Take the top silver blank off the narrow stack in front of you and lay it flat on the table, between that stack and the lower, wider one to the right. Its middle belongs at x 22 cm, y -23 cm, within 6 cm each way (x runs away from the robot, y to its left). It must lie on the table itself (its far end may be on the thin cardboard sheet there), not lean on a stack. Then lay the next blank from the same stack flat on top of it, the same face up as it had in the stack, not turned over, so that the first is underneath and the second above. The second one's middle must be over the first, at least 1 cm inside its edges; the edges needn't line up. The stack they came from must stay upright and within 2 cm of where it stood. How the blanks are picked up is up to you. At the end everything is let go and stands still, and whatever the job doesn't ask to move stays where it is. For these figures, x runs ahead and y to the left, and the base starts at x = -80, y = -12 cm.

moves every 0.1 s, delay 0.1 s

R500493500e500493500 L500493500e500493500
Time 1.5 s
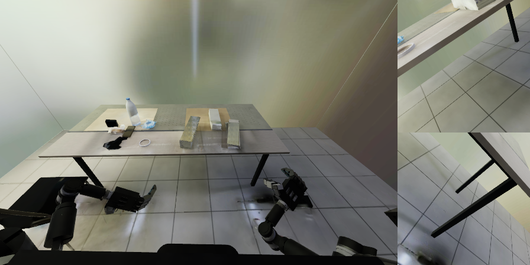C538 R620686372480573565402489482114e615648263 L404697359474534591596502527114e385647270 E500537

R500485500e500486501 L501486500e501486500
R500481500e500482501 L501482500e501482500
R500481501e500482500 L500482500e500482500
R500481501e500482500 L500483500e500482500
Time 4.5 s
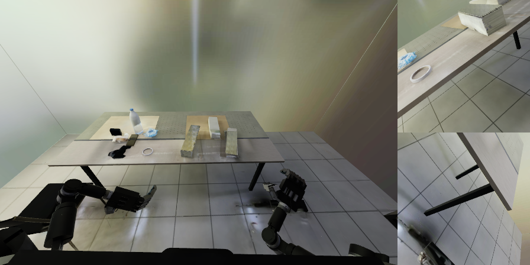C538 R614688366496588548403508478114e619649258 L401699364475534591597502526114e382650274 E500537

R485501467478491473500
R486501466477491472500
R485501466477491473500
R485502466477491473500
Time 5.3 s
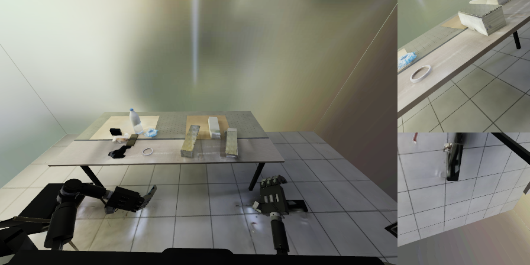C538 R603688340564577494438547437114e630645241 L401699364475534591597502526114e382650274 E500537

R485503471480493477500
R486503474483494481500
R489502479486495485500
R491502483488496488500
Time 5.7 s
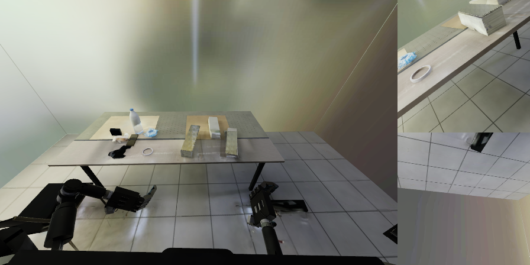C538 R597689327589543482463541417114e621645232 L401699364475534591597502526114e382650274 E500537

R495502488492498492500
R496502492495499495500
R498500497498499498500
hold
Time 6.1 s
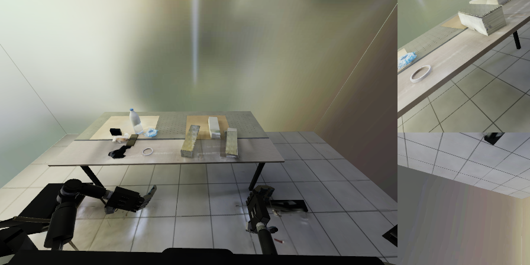C538 R595690323593531481470536412114e616645229 L401699364475534591597502526114e382650274 E500537

Re497499497
Re496499497
hold
B504502504
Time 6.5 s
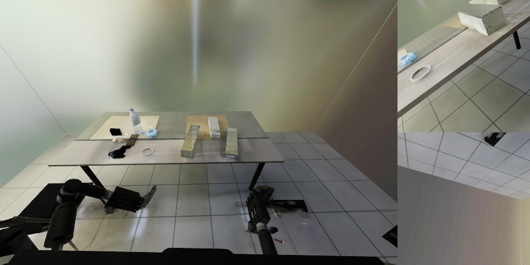C538 R595690323593531481470535411114e616644228 L401699364475534591597502526114e382650274 E500537

B509505509
B513507512
B516509514
B516510515
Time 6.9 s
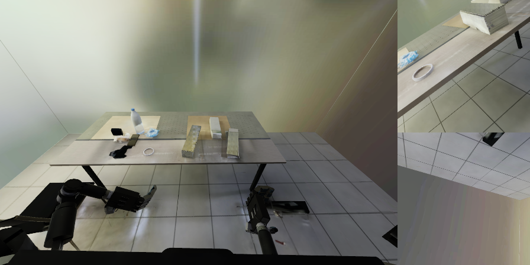C537 R595686323594531483472535411114e617640229 L400695360473534590596502528114e383646270 E500537

B516510515
B516510516
B517510516
B517510516
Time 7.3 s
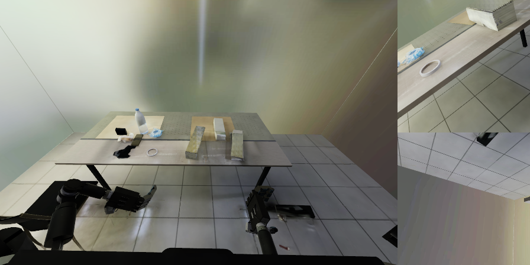C538 R594690323593531482471535411114e615644229 L400699362474534591596502527114e381650273 E500537

B517511516
B517511516
B517511516
B517510516
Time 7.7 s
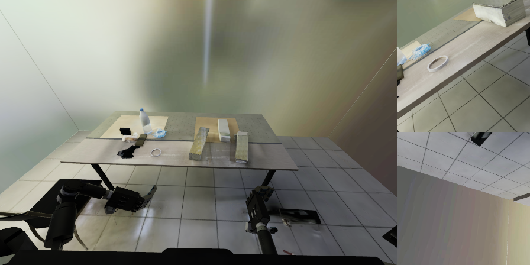C538 R594690318593531481470535411114e614644224 L400699359475534591597502526114e381650270 E500537

B516510516
B516510516
B516510516
B517510516
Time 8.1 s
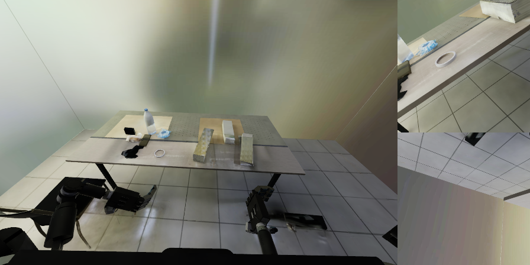C537 R601686324593531482471535411114e623641230 L407695363474534591596502527114e389646273 E500537

B517510516
B517510517
B517510517
B517510516
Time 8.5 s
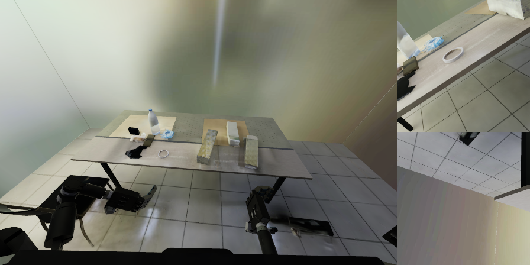C538 R590687319593531481470535411114e610642224 L396696359475534591597502526114e376647270 E500537

B516510516
B516510516
B516510516
B517510517
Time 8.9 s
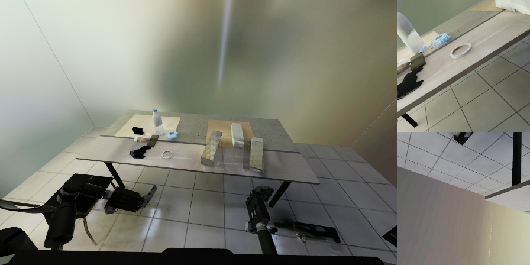C537 R595689318593531482471535411114e617644224 L401698357474534591596502527114e383649268 E500537

B517510517
B517510516
B517510516
B517510516
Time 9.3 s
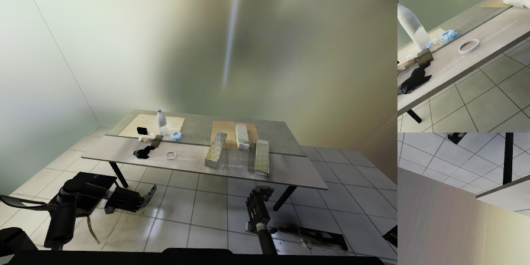C538 R590690319593531481470535411114e611644224 L397699359475534591597502526114e377650270 E500537

B517510516
B517511516
B516511516
B516511516
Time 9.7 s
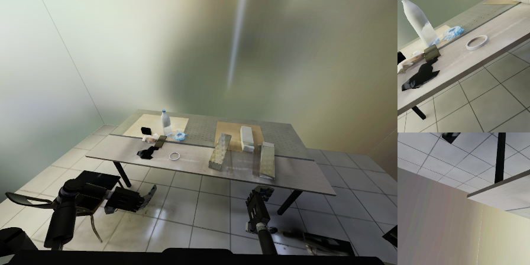C538 R595685320593531483472535411114e617640226 L401694358474534590596502527114e383645269 E500537

B517510516
B517510516
B517510517
B517510516
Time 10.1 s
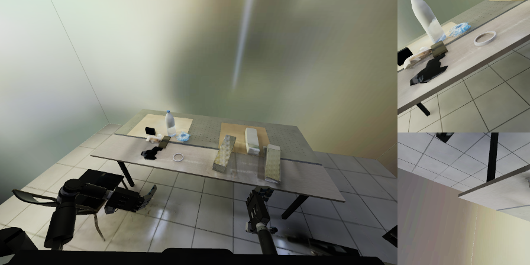C538 R595688320593531482471535411114e617643225 L401697358474534590596502527114e383648268 E500537

B517510516
B517510516
B517510516
B517510517
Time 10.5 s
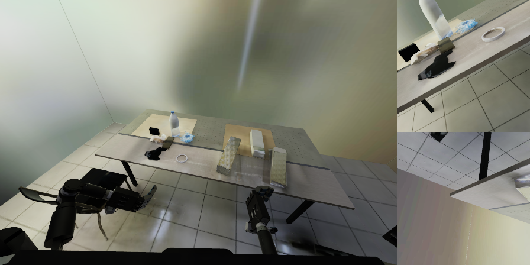C537 R596687321593531482471535411114e617641226 L402696360475534591596502526114e383647271 E500537

B517510516
B516510516
B516510516
B516510517
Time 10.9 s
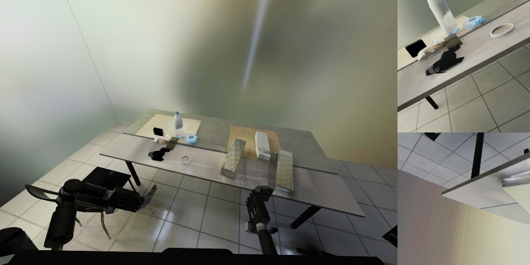C538 R596690319593531482471535411114e618644225 L402698358474534590596502527114e383649268 E500537

B517510517
B517510517
B517510516
B517510516
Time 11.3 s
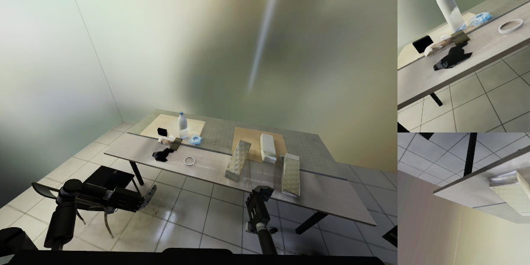C537 R592688324593531482472535411114e614643230 L398697362474534590596502527114e380648273 E500537

B517510516
B517510516
B517510516
B517510517
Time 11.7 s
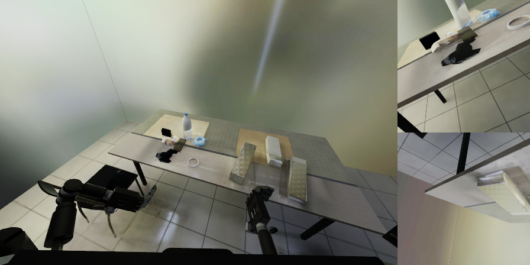C537 R594688325594531483472535411114e616642231 L400697362473534590596502528114e382648273 E500537

B517510516
B517510516
B517510516
B517510516
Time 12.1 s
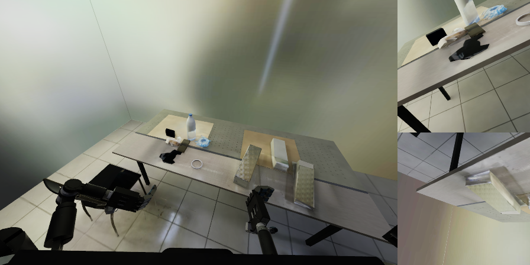C538 R597689320594531483472535411114e619644226 L402698357473534590596502528114e385649267 E500537

B517510517
B517510517
B517510516
B517510516
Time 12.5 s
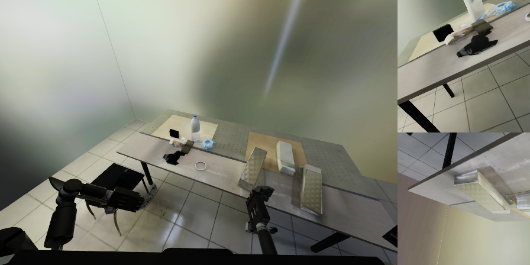C537 R598687323594531485474535410114e622641230 L402696356472534590596502529114e387647266 E500537

B517510516
B517510516
B517510516
B517510516
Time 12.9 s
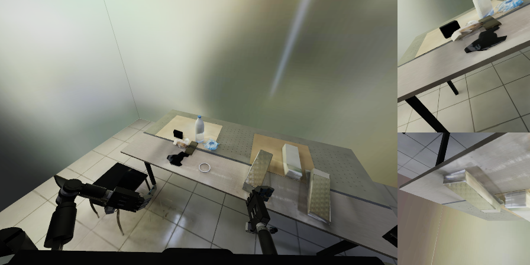C538 R596688321593531482471535411114e618643227 L402697360474534591596502527114e384648271 E500537

B517510516
B517510516
B517510517
B517510517
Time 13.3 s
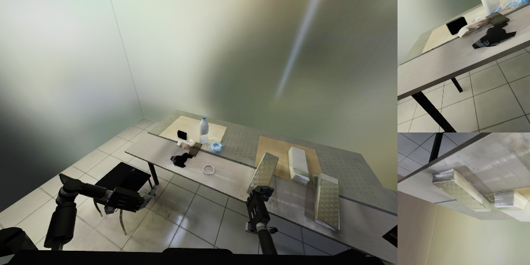C537 R592685322593531481470535411114e613640228 L398694363475534591597502526114e379645273 E500537

B517510516
B517509516
B517509516
B517509516
